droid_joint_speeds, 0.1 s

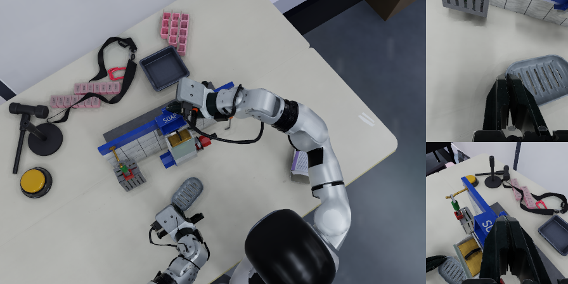R joints -93 -44 38 21 76 62 7, 411 -14 272, 60 65 -47, 73 -68 -1, 0. L joints -46 65 -89 -35 -82 -23 58, 269 104 32, 80 -18 -57, -5 -97 23, 2. Camera 80 115 1139, 23 -17 -96, -59 -81 0

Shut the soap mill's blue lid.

[0.03, -0.09, -0.02, -0.10, 0.07, 0.05, -0.01, 1.00, -0.47, -0.34, 0.02, 0.47, -0.35, 0.52, -0.62, 1.00]
